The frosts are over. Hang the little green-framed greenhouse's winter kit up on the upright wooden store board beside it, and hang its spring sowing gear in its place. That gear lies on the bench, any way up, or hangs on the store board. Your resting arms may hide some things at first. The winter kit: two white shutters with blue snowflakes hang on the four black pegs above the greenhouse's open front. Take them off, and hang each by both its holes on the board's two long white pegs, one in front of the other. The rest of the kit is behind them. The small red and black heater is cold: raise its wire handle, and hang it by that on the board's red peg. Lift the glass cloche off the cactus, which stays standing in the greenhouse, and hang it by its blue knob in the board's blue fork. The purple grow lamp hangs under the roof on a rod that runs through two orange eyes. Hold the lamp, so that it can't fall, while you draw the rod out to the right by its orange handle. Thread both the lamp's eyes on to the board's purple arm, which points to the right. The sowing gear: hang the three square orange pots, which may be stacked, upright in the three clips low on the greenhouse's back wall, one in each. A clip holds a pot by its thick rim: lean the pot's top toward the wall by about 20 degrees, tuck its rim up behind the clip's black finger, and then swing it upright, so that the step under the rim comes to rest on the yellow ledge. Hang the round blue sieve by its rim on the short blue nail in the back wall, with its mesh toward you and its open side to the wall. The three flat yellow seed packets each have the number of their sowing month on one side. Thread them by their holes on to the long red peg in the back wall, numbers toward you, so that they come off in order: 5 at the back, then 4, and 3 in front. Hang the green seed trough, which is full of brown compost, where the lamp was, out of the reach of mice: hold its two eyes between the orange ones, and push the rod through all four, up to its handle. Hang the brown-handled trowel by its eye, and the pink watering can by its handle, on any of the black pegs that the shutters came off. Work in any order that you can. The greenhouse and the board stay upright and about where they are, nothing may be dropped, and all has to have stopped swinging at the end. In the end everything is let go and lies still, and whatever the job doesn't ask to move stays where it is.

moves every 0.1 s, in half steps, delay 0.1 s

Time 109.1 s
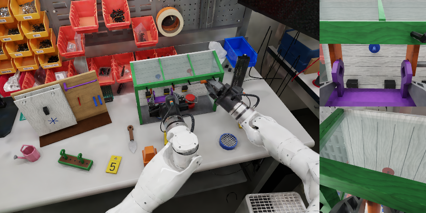C547 R542649427435472571494595532017e602636305 L499656411480515597598500520077e461674290

L508506471
L506506475
L505506481
L505506483
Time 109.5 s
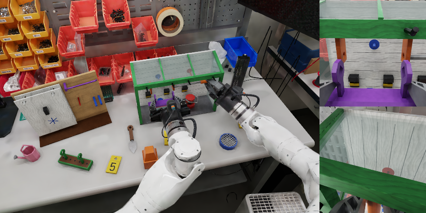C547 R542649427435472571494595532017e602636305 L500656406480515597598499520077e461676288

L503506485
L503506485
L503506485
L503506490
